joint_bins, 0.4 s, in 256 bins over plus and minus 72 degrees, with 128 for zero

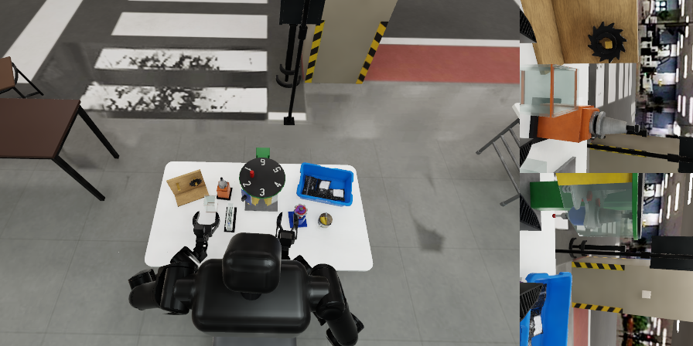R joints 23 -23 31 -120 -7 2 -43, 398 -158 212, 99 -11 -11, -11 -99 6, 53. L joints -4 46 -56 -85 39 -33 36, 455 259 95, 98 -3 -18, -3 -100 1, 89. Camera -106 -16 1473, 51 0 -86, 2 -100 1

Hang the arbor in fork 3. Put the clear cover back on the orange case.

117 148 128 167 138 103 110 147 128 128 128 128 128 128 128 238
